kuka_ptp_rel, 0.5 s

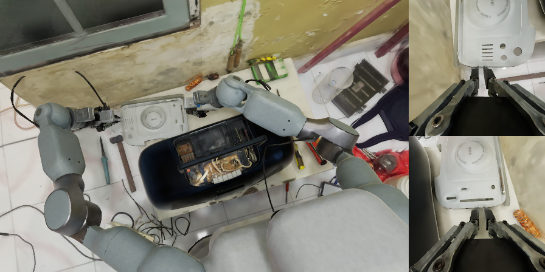R joints -22 76 -27 73 -7 -38 -49, 534 96 33, 21 48 -85, 98 -15 15, 11. L joints 7 -47 33 -35 -6 -30 70, 574 368 33, 12 -51 -85, -97 11 -20, 11. Camera 133 140 1192, 24 -7 -97, -27 -96 0

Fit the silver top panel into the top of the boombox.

R: PTP_REL {A1 0.44, A2 -0.27, A3 0.09, A4 1.08, A5 0.04, A6 -1.23, A7 -0.54}
R: GRIP(10.7)
L: PTP_REL {A1 -0.28, A2 1.03, A3 -0.04, A4 -2.27, A5 -0.04, A6 1.75, A7 0.47}
